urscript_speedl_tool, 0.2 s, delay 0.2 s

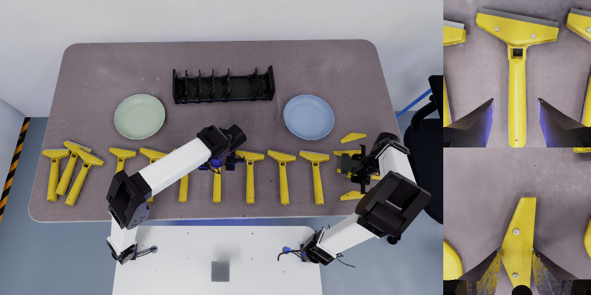R 480 948 251, 0 100 0, 19 0 98, 30. L -12 867 257, 0 100 6, 100 0 -2, 41. Camera 964, 0 94 35, 100 0 0

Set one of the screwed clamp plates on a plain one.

speedl(in_tool([0.003, 0.081, -0.027, 0.00, -0.02, -0.55]), a=5) # right
rq_move(190) # right
speedl(in_tool([0.000, 0.000, 0.000, 0.00, 0.00, 0.00]), a=5) # left
rq_move(134) # left
